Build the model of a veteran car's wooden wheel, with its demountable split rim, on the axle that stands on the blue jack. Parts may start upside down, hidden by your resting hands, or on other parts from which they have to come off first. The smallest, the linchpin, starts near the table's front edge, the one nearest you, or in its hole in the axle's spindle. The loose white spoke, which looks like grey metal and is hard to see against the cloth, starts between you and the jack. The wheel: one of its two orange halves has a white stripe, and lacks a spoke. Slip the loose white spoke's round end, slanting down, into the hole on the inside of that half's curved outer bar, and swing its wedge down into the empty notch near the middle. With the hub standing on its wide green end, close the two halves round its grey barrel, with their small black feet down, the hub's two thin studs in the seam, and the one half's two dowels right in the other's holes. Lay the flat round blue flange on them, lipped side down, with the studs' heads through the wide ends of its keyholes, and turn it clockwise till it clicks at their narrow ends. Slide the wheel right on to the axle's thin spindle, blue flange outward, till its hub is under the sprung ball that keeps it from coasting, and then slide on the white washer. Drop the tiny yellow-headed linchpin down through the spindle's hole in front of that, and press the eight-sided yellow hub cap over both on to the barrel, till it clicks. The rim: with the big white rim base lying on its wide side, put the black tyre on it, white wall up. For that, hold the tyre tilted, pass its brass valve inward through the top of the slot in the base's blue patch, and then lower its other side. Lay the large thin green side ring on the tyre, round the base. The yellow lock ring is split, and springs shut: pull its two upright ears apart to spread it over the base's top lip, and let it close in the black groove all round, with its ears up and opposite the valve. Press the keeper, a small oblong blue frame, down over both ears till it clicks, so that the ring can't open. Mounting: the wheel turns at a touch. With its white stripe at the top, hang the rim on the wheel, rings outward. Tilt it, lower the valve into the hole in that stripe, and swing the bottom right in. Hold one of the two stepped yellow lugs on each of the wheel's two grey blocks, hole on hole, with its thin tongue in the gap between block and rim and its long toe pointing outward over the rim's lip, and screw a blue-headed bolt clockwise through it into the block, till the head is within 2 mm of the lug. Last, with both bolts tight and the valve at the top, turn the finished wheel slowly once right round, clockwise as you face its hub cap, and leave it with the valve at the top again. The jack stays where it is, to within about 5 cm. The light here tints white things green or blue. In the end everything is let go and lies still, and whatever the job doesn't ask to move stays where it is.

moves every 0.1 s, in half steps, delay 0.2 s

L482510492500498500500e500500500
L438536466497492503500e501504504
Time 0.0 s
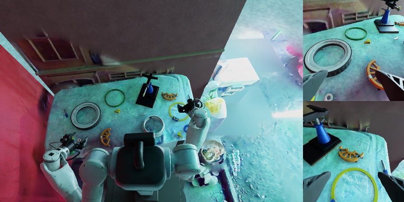C560 R558787413474560575595502532083e551779298 L386785352526558577595500468083e422761245

L392564430495484504500e504506505
L376584397492478501500e505508507
L386594380491478499500e507508508
L416582391493482498500e505508507
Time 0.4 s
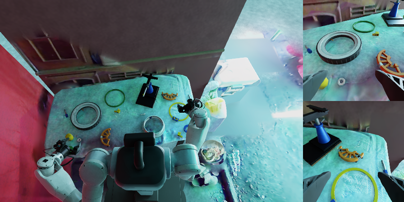C560 R558787413474560575595502532083e551779298 L371794342519561577597502474083e423761245

L454556423494488496500e504506505
L484522468497494497500e503502503
L498504494
hold
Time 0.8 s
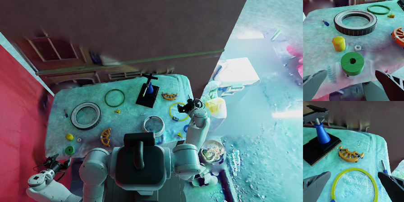C560 R558787413474560575595502532083e551779298 L356807323512564576599500485083e423762247

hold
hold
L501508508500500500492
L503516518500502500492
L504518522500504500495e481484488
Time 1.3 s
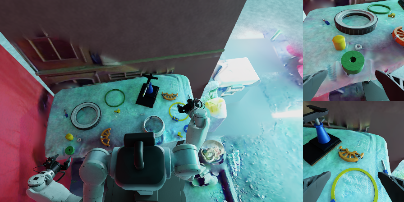C560 R558787413474560575595502532083e551779298 L356808323511564576599500485081e423762246

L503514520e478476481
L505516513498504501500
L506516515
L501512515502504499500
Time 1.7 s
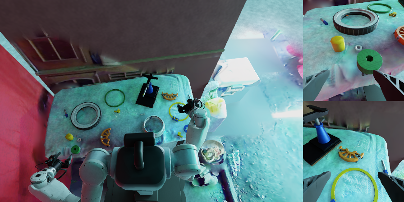C560 R558787413474560575595502532083e551779298 L357811327513564575599500484075e421761245

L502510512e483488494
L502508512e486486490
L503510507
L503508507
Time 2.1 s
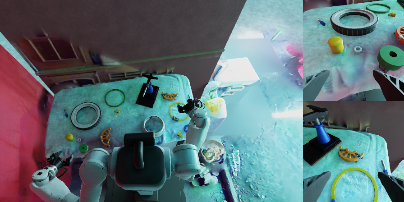C560 R558787413474560575595502532083e551779298 L357813330514563576598500482075e419760246

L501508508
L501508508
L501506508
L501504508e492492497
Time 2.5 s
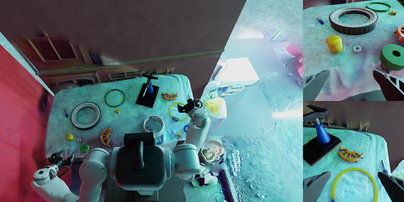C560 R558787413474560575595502532083e551779298 L358815331514564576598500482075e418760246

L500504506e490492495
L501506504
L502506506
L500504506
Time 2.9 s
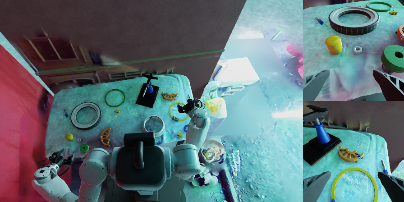C560 R558787413474560575595502532083e551779298 L358815333514564576598500482075e417759246

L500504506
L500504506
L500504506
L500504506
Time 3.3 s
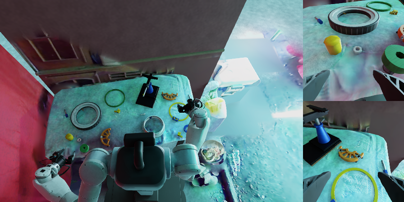C560 R558787413474560575595502532083e551779298 L358816334514564576598500482075e417759246

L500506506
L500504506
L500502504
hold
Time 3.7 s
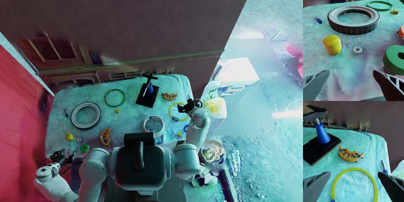C560 R558787413474560575595502532083e551779298 L358817335514564576598500482075e417760247

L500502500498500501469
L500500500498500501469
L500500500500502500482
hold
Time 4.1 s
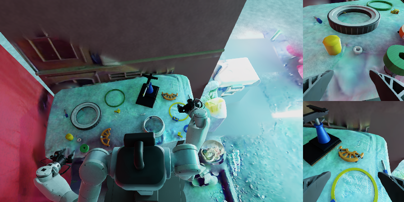C560 R558787413474560575595502532083e551779298 L358818335514564575598500482063e416760247

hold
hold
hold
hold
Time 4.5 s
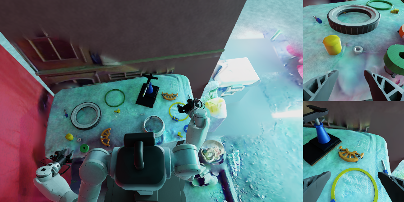C560 R558787413474560575595502532083e551779298 L358818335514564575598500481045e416760247

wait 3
L512464498494494502511
L522430496488490502511
L545426494486488503520
L562438489484488504514
L552464491489492504521
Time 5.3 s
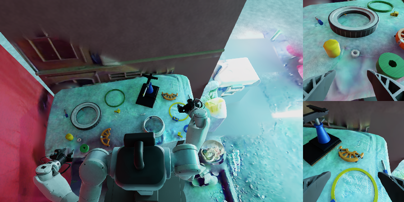C560 R558787413474560575595502532083e551779298 L362809334511569572599499486058e420758243

L533482496495496504515
L526496495496496500508
L521496494494496500500
L519496495494496502500
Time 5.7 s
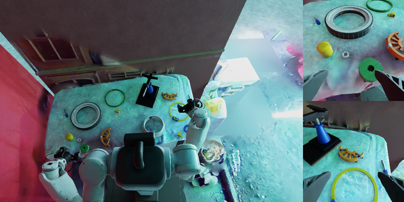C560 R558787413474560575595502532083e551779298 L372803333506574567600499492081e428755237

L519498495496496501500
L518498496496496501500
L514498497
L507498497498498501500
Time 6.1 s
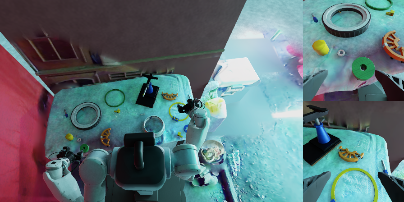C560 R558787413474560575595502532083e551779298 L376802332505576565600499494081e431754236

L507504495496496500500
L507506495496494500500
L509506496496496501500
L509506496496496501500
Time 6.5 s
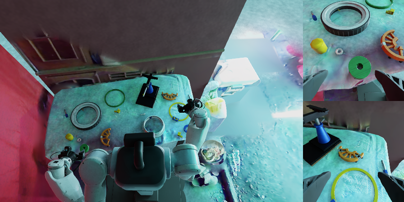C560 R558787413474560575595502532083e551779298 L378802331503577563600499496081e433753235

L507504497
L506504498496496501500
L505504496496496501500
L507502497498496501500
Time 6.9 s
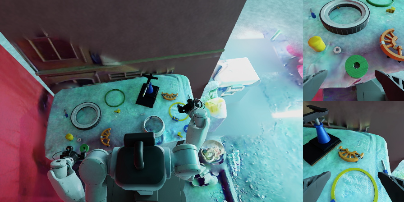C560 R558787413474560575595502532083e551779298 L380803331502579562600500498081e435753235

L505504496496496501500
L505504496
L505504496496498500500
L505504496
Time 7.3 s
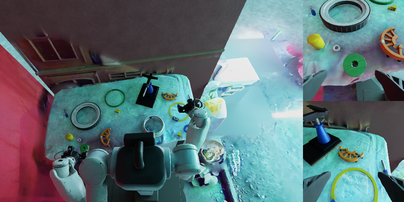C560 R558787413474560575595502532083e551779298 L382804331500580560600500500081e436753235

L504504499498496501500
L504504499
L506504498496496501500
L504502499
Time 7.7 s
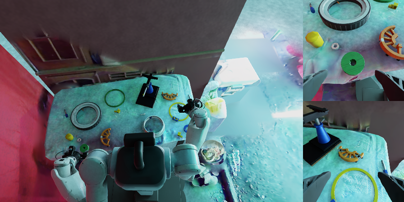C560 R558787413474560575595502532083e551779298 L383804330500581559600500501081e437753235

hold
L499502496
L497502497
L497502497
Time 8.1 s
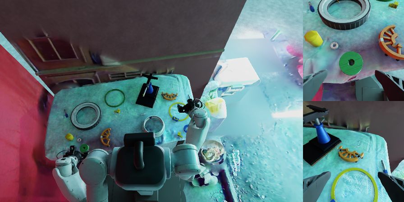C560 R558787413474560575595502532083e551779298 L384805331499582558600500502081e438753235

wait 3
L498510507500506500494
L496520512500512500494
L497522516500514500500
L497520516500512500500
L499516515500512500500
L499514513499512498500
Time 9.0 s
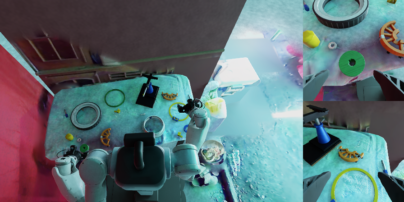C560 R558787413474560575595502532083e551779298 L383809332502582557600501496077e433753235

L500514511501508497500
L500512511
L502512510
L500510511501502502500
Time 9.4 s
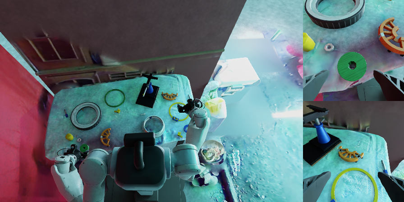C560 R558787413474560575595502532083e551779298 L383812334506582557599500489077e429754237

L500508511
L502506510
L501506508500504500500
L499506509
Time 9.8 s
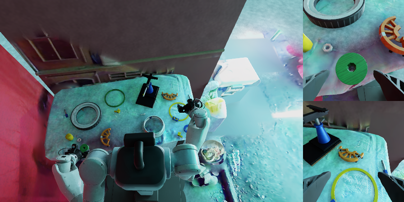C560 R558787413474560575595502532083e551779298 L383814335506582557599500489077e429755238

L501506508
L503506507
L500504506
L500502506
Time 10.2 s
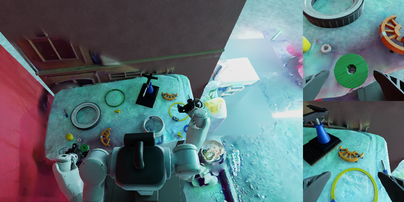C560 R558787413474560575595502532083e551779298 L383816337507582557599500488077e427756239

L498504507
L499504509
L501504508
L501504508
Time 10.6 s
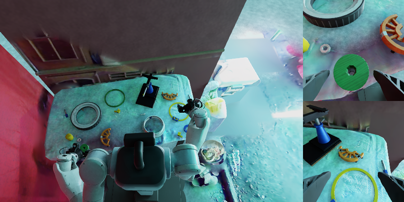C560 R558787413474560575595502532083e551779298 L383816337507582557599500488077e427756239

L500506506
L500504506
L500502506
L500500504
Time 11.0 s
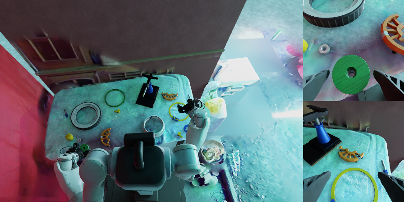C560 R558787413474560575595502532083e551779298 L383818338507582557599500488076e427757240

L499498503500502500468
L499498503500502500468
L501498502502502499481
L501500502502500499487
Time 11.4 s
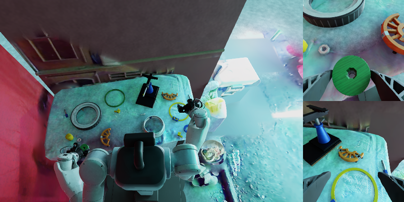C560 R558787413474560575595502532083e551779298 L383818339507582556599500487061e427757240

L501500502500500500487
L501500502500500500487
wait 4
L500474500
L500448500
L500426500
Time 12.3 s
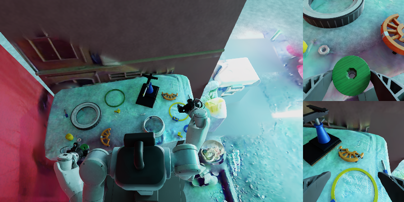C560 R558787413474560575595502532083e551779298 L383817339508582557599500487058e426757240

L500420500
L500450500
L500486500
hold
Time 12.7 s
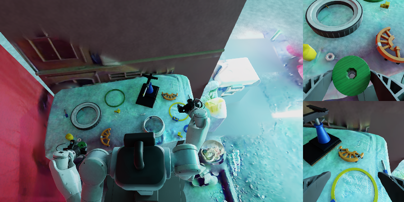C560 R558787413474560575595502532083e551779298 L383804339507582557599500487058e424755238

hold
L502500499e500500500
L507498508503500497490e498500501
L513494518507502495490e497502503
L520492529508502493490e494504507
L526488541511502489490e491508510
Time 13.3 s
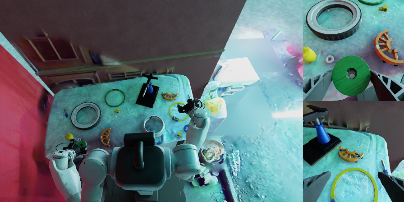C560 R558787413474560575595502532083e551779298 L384803340509581558599499487058e423755238

L533486547515502488490e491508510
L537482552518504485490e490508512
L543478557519504482490e487510516
L547474561518502480490e486512518
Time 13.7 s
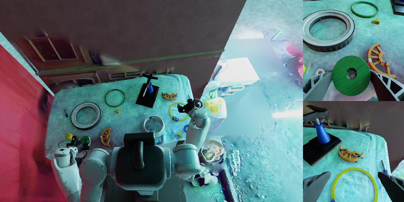C560 R558787413474560575595502532083e551779298 L390800349517574565598491485058e422756240

L552470564519502478490e484512519
L554466565519502476490e483512522
L556464562518502474490e481512522
L558460562517502470490e481512524
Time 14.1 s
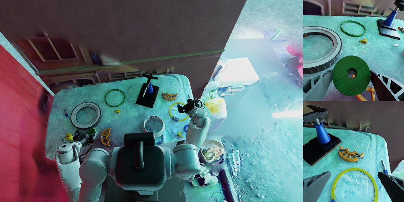C560 R558787413474560575595502532083e551779298 L400795360527562573596480482058e419758243

L557460560516500468490e482512526
L558458557513500467490e480512527
L560460552511502466490e478510527
L559460548508502465490e478510527
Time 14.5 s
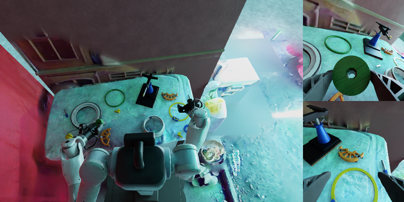C560 R558787413474560575595502532083e551779298 L412786373540545580589461477058e415761248

L557464545505500462490e479510529
L556466541500500461490e479508529
L557472536497502463490e478508532
L557476532493504464490e476506533
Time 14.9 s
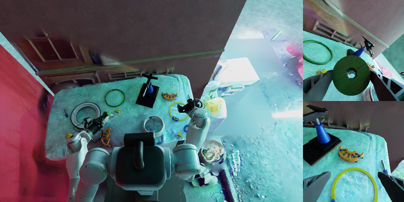C560 R558787413474560575595502532083e551779298 L426777384551526582573437474058e410763255

L557482526488506464490e476504533
L555486522484506463490e478504532
L556492517481506467490e480502531
L556496513480508469490e480502531
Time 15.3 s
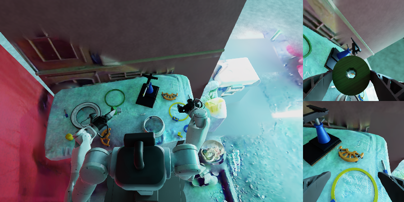C560 R558787413474560575595502532083e551779298 L437773390559517579554419477058e406764260

L556500507478510470490e480500531
L556504502474510471490e479498529
L556508496473512474490e481498529
L554510490472512476490e481496529
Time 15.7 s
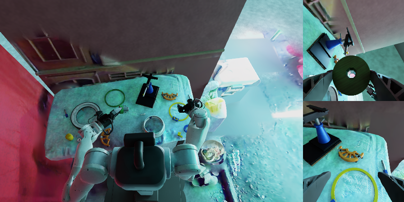C560 R558787413474560575595502532083e551779298 L451772392568513572528404491058e401764267

L553512487471514479490e482496526
L551512483471514481490e482496526
L547512478471514481490e483494523
L544514475472514483490e485494523
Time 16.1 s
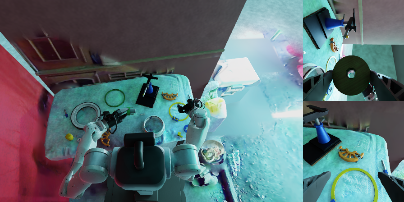C560 R558787413474560575595502532083e551779298 L463774390577515562510401511058e397763273

L539512474474514487490e487494522
L535510474476514488490e486494520
L531508473479514489490e488494519
L527510475479514491490e489494517
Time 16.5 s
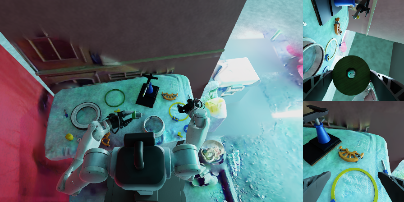C560 R558787413474560575595502532083e551779298 L471776384584516552501404528058e394762277

L523506476480512493490e490494514
L519504478483510496490e492494512
L516504481488508496490e493496509
L511502485490506495490e494496507
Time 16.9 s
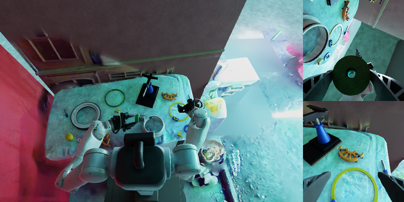C560 R558787413474560575595502532083e551779298 L478778378590517539497411545058e392761280

L507502489492504497490e496498506
L504500494e497498503
Le499500503
hold
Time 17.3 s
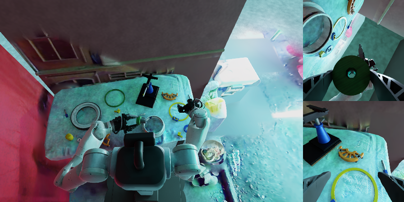C560 R558787413474560575595502532083e551779297 L480778375592517534496414551058e391760281

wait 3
R476494481499490509500
R452488463498478518500
R466492468501484513500
R469492469501486513492e494500485
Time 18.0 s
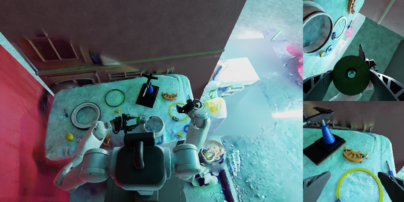C560 R555787412469560574594505535083e551779297 L480778375592517534497414551058e391760281

R450488459499478520492
R465490470499484513500
R467492470499484513495
R452488458501478519500
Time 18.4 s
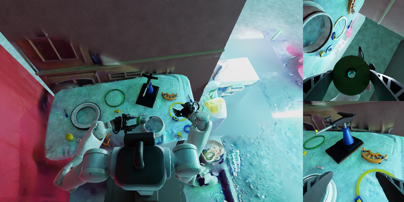C560 R545785404451555568586517548076e551778293 L480778375592517534497414551058e391760281

R466494468501484513500e522494474
R466492468499484513500e531492475
R451492456497478516500
R462496467499484513500
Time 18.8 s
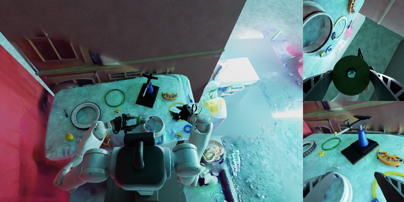C560 R537782397436548560576526560071e554778289 L480778375592517534497414551058e391760281

R462494467499484513492
R450488459498476518492e533488479
R463494469499482513500e541486478
R466500466496484512500
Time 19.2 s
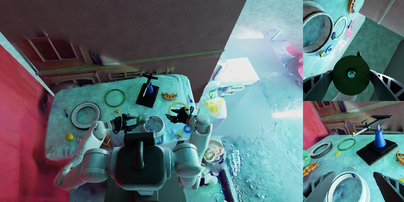C560 R528779389423540550563535569066e556777286 L480778375592517534496414551058e391760281

R450492457496478519500
R462494467499482513500
R465494470499484513500e529488487
R459492466499482515500e537484486
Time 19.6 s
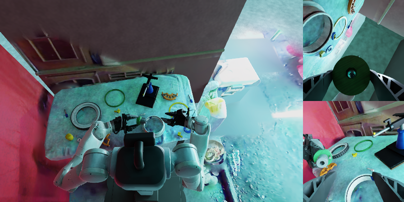C560 R520778383414532539550541576064e560775284 L480778375592517534496414551058e391760281

R463500465498484511500
R478500481498490507500
R482498486498492507500e526488496
R481496484499490509500e533486496
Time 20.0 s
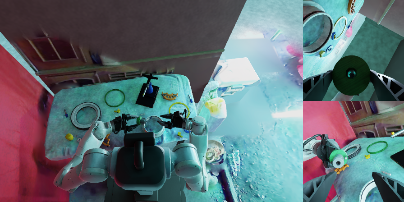C560 R512776376407524529537545581064e565773282 L480778375592517534496414551058e391760281

R482502481498490507500
R484500485500494504500
R487498488500494504500e521490499
R488496490500494504500e528486500
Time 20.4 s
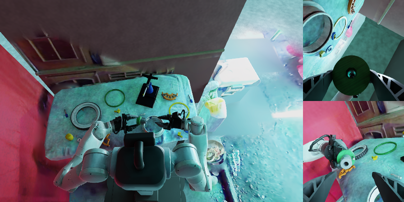C560 R509775373404519523529548583064e569772282 L480778375592517534496414551058e391760281

R492504490499496503500
R490502491499496503500
R491500493499496503500
R491498493500496504500e518490502
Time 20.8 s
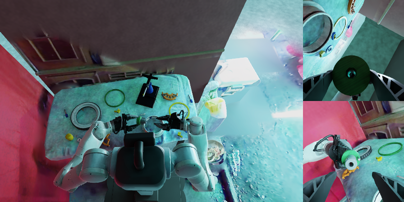C560 R507774371403516519525548584064e572770281 L480778375592517534496414551058e391760281

R496498495e518490502
R499504498
R500502500
hold
